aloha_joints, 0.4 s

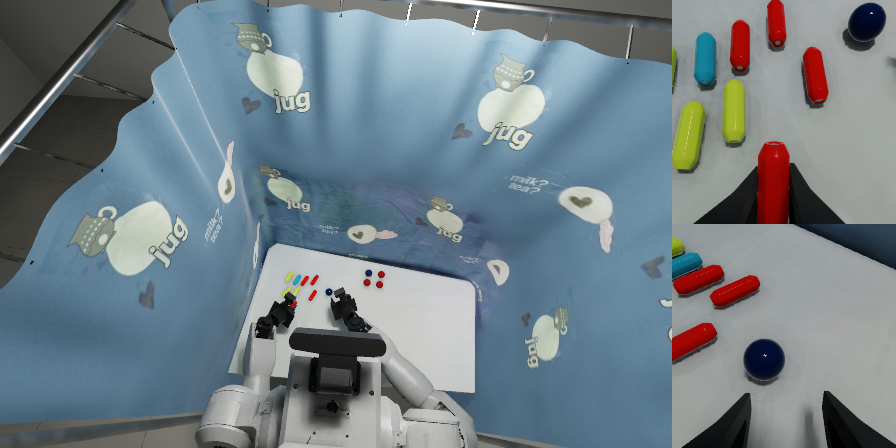R joints 2 -30 45 109 -32 -30 -22, 451 10 46, 70 41 -59, 51 -86 0, 44. L joints -28 3 5 -118 -25 35 44, 397 194 40, 61 -36 -71, -52 -86 0, 17. Camera 53 12 1400, 49 2 -87, 9 -100 2
[-0.487, 0.058, 0.086, -2.054, -0.435, 0.613, 0.774, 0.19, 0.031, -0.524, 0.787, 1.911, -0.552, -0.530, -0.380, 0.49]

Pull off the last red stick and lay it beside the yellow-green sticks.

[-0.487, 0.058, 0.086, -2.054, -0.435, 0.613, 0.774, 0.04, 0.021, -0.510, 0.811, 1.894, -0.537, -0.527, -0.374, 0.51]
